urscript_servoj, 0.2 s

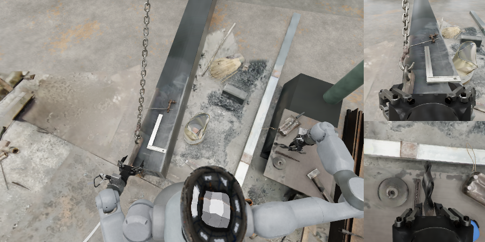R joints 34 10 -88 72 16 -8 -65, 397 -588 303, 3 8 -100, 94 -33 0, 25. L joints 109 -80 -76 -136 -13 35 46, 303 337 404, 79 -21 -58, -27 -96 -1, 97. Camera 19 57 1546, 41 2 -91, 1 -100 -2
servoj([0.5904, 0.1785, -1.5305, 1.2531, 0.2807, -0.1331, -1.1376]) # right
rq_move(189) # right
servoj([1.9060, -1.3981, -1.3213, -2.3775, -0.2335, 0.6095, 0.7998]) # left
rq_move(0) # left

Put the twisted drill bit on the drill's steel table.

servoj([0.5680, 0.2109, -1.5308, 1.1259, 0.3236, -0.0878, -1.1439]) # right
rq_move(255) # right
